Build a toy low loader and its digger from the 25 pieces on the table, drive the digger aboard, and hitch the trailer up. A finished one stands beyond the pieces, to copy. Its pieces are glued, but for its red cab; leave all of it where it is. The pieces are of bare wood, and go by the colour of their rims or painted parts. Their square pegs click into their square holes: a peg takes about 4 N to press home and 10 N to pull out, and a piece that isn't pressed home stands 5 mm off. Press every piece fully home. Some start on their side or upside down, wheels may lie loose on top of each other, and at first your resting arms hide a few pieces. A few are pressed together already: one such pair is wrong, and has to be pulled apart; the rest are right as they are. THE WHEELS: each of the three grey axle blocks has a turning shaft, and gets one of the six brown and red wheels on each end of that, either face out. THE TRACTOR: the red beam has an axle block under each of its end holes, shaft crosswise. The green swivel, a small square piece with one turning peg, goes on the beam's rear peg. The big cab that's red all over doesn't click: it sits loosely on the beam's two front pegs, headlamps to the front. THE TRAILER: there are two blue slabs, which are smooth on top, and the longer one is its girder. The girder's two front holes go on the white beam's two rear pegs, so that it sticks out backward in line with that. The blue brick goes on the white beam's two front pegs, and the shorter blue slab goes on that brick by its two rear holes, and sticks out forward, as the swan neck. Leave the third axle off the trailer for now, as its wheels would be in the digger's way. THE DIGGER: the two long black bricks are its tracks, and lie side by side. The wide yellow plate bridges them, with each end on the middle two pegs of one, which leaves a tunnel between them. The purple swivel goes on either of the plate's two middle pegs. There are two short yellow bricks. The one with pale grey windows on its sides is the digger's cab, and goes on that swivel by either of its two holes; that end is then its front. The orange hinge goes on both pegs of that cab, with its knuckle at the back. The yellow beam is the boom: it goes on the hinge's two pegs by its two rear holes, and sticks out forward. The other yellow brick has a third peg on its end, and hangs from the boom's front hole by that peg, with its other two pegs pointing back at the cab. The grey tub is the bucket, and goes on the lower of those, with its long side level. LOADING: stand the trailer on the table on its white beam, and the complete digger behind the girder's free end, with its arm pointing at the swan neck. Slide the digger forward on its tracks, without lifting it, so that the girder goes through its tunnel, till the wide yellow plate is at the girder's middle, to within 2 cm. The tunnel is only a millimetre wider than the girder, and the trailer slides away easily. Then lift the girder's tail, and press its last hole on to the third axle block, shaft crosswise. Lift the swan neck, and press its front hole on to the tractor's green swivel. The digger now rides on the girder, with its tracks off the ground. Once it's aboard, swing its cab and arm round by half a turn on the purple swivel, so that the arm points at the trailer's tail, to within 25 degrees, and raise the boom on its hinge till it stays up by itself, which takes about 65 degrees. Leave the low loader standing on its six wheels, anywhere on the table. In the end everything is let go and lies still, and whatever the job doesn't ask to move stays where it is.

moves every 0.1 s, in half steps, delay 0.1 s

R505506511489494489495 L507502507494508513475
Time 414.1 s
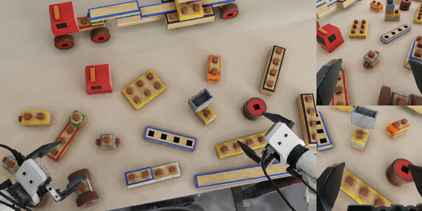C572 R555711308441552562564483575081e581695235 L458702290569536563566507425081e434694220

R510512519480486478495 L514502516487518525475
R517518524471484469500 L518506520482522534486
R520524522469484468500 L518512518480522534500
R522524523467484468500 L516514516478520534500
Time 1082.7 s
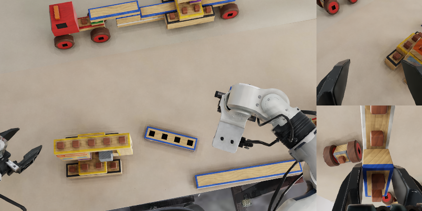C572 R542704315510597524407500538031e572657274 L432705302551551570581499442062e427658233

R510494481500546502490e506478487
R512500479498546500490
R513510477496546502490
R510504479498544500490
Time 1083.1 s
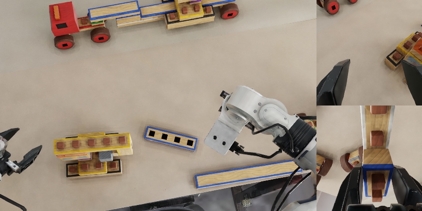C572 R544703312516597520421500561031e573655272 L432705302551551570581499442062e427658233

R512504481500544500490
R512504481500546500490
R512506481500546500490e496484496
R512508481500546500490e494480497
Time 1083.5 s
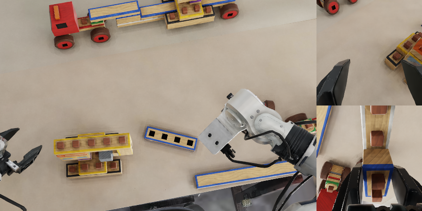C572 R546703309521597515440500580031e573654272 L432705302551551570581499442062e427658233

R516516480500546500490
R519526478498548500490
R516526482500546500490
R514532481500546500490
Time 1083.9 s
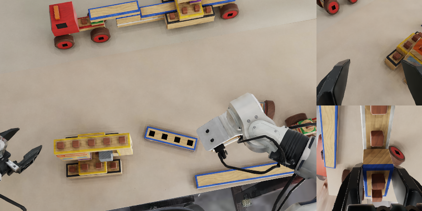C572 R548705306524597509465500594031e572653272 L432705302551551570581499442062e427658233

R512552483500542498490
R510562485500536498490e488518519
R509558489500530498490e488518517
R509548491500522498490
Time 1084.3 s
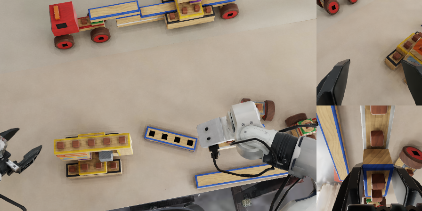C572 R550714303526597502487501599031e571655274 L432705302551551570581499442062e427658233

R507542495500514498490
R504530498500508500490
R500524502
R500522504
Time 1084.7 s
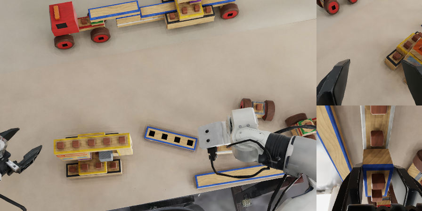C572 R551720301526597500494502600031e571658275 L432705302551551570581499442062e427658233

R500522504
R500518504
R498516504
R498516504
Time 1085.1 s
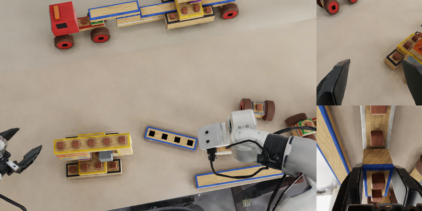C572 R551723301526597500494502600031e571660276 L432705302551551570581499442062e427658233

R498514504
R500514504
R500510502
R500508502
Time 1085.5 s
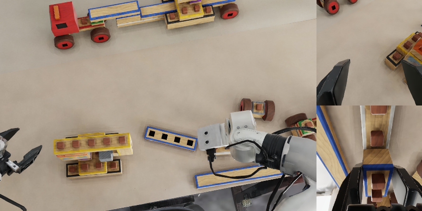C572 R551724302526597500494502600031e570661276 L432705302551551570581499442062e427658233

R498504502
R498504502
R498504502
R498504502
R498504502
R498504502
R500504502
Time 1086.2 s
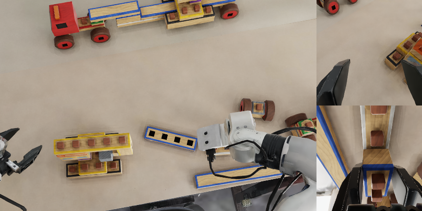C572 R551725301526597500494502600031e570661276 L432705302551551570581499442062e427658233

hold
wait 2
R500500500
R500498498
R500498498500500500517
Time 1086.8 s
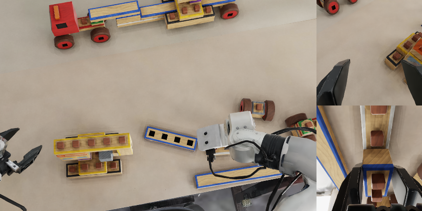C572 R551725302526597500494501600031e570661276 L432705302551551570581499442062e427658233

R500498500500500500517
R500498500500500500514
hold
hold
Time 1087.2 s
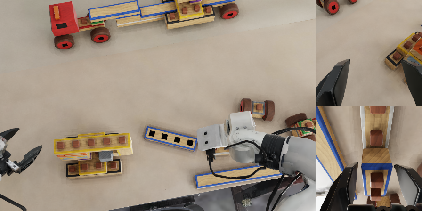C572 R551725302526597500494501600047e570661276 L432705302551551570581499442062e427658233

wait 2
R500490500
R498482500
R494454499
R490432497
